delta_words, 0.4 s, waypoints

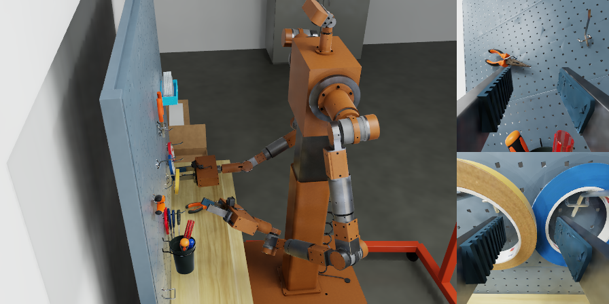R -205 1252 1669, -99 5 -12, -12 -1 99, 45. L -65 1061 1243, -79 -58 -19, -39 24 89, 42. Camera 1452, 0 56 83, 100 0 0

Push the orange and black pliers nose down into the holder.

R right 30 up 2 away 2 open 1 L right 0
